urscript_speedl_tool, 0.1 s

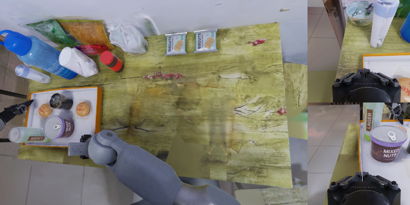R -532 684 -39, -79 61 -1, 0 1 100, 3. L -835 686 177, 0 77 63, 100 -1 0, 3. Camera 719, -27 94 18, 96 28 0

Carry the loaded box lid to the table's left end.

speedl(in_tool([-0.020, 0.002, 0.016, 0.00, 0.00, 0.00]), a=5) # right
rq_move(255) # right
speedl(in_tool([-0.019, 0.000, 0.020, 0.00, 0.00, 0.00]), a=5) # left
rq_move(255) # left
